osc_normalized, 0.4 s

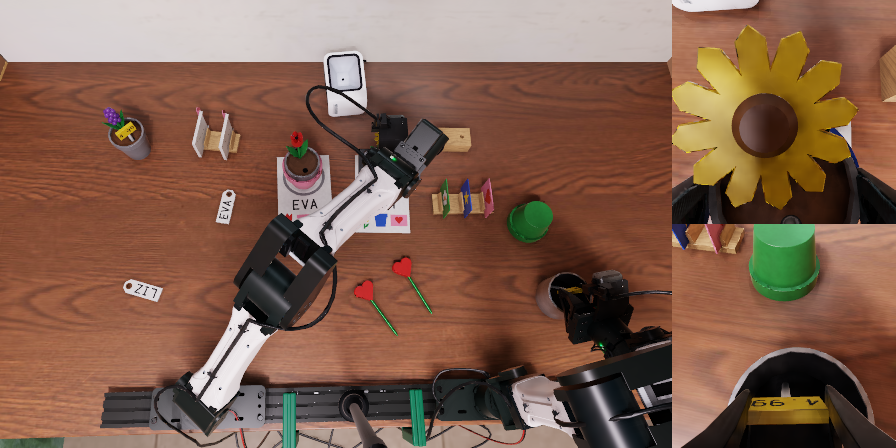R 184 -419 78, 78 14 -62, 18 -98 1, 37. L 458 -82 82, 57 0 -82, 0 -100 0, 72. Camera 32 51 926, 33 -3 -94, -2 -100 3

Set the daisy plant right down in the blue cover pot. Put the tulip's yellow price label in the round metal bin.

[0.007, 0.000, 0.108, -0.092, 0.001, 0.000, -0.18, 0.008, 0.014, 0.110, -0.029, -0.028, 0.002, -1.00]
